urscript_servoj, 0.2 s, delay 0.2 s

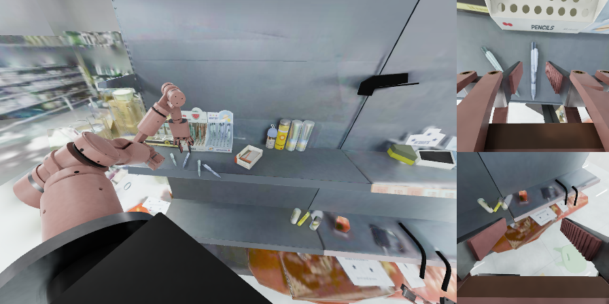R joints -102 85 115 -97 32 45 -16, 566 -443 -216, 72 3 -69, 1 -100 -3, 81. L joints -120 -53 83 -107 -42 129 -55, 482 610 52, 14 10 -98, 57 -82 0, 38. Torso joints 379. Base. Head 34 34. Camera 48 29 529, 67 47 -58, 57 -82 0
servoj([-1.7834, 1.4789, 2.0107, -1.6872, 0.5591, 0.7839, -0.2874]) # right
rq_move(0) # right
servoj([-2.0910, -0.9317, 1.4414, -1.8625, -0.7297, 2.2454, -0.9607]) # left
rq_move(135) # left
set_torso([0.379])
set_base([0.000, 0.000, 0.0000])
set_head([0.5993, 0.5991])

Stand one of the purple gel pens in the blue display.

servoj([-2.1560, -0.8863, 1.5358, -1.5599, -0.8252, 2.1370, -0.8842]) # left
rq_move(180) # left
set_head([0.5978, 0.5993])
